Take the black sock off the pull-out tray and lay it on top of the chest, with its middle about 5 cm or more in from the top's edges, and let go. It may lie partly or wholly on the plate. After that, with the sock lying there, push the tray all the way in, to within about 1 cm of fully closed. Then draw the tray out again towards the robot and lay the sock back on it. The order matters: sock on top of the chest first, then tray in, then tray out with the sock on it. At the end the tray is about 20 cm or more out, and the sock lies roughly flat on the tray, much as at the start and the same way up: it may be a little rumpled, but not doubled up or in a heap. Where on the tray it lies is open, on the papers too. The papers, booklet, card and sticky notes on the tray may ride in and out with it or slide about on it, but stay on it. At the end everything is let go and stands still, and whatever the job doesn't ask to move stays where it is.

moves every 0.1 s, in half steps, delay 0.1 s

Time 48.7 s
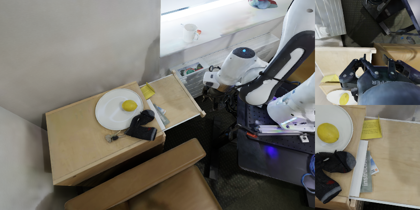C561 R568674347493600495544498410065e621511345

R505492499
R505492499
R505492499
R508494498
R507494500
R506494501
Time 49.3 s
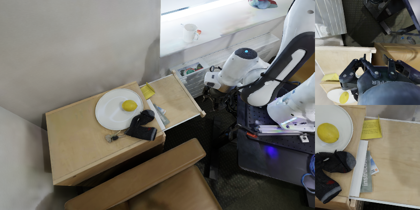C561 R569674346491600496544500410065e621511344

R502494504
R501494503
R501494503
R498516503
R493538503
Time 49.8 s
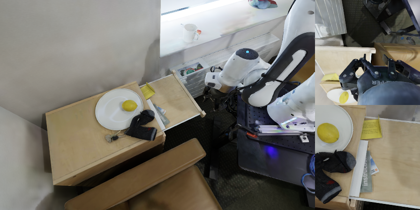C561 R569674346491599496544500410065e620512345

R493558503
R493572500
R488572500
R484566500
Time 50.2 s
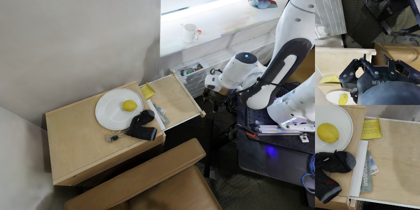C561 R570681346490599496544501410065e614516347

R483556501
R484546504
R485538505
R485532505
